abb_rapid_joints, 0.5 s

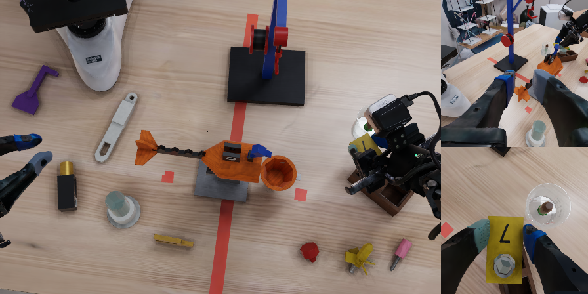R joints 32 46 -55 58 46 24 -17, 359 -199 83, 49 39 -78, 62 -78 0, 33. L joints -14 -89 71 92 -45 -22 -61, 239 217 270, 64 -76 -10, -76 -64 0, 17. Camera 56 -18 910, 31 4 -95, 12 -99 0
T_ROB_R: MoveAbsJ [31.8,45.6,-55.3,58.3,45.7,24.3,-17.2], vmax, fine, tool0;
T_ROB_R: g_MoveTo 33.3;
T_ROB_L: MoveAbsJ [-14.4,-89.5,71.0,91.5,-45.1,-22.3,-61.0], vmax, fine, tool0;
T_ROB_L: g_MoveTo 17.1;

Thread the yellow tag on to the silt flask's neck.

T_ROB_R: MoveAbsJ [32.5,44.0,-56.1,55.2,45.0,25.3,-17.3], vmax, fine, tool0;
T_ROB_R: g_MoveTo 0.0;
T_ROB_L: g_MoveTo 18.2;
